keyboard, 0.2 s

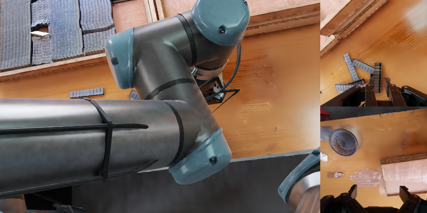R 379 301 353, 1 88 48, -100 0 2, 88. L -2 671 314, -16 98 8, 87 18 -45, 26. Camera 713, -8 91 40, 100 9 0

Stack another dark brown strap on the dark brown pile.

L> a2 f9 w1 i2 l2 x1
